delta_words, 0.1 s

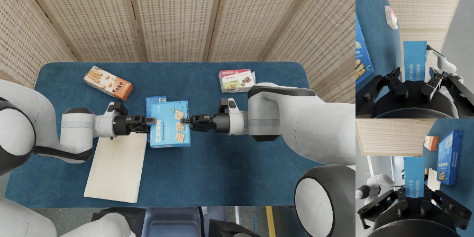R 35 685 237, -100 9 0, 9 100 0, 45. L -67 696 236, 100 -8 0, -8 -100 -1, 85. Camera 873, 1 94 35, 100 -1 0

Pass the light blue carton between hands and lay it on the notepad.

L right 0 close 4
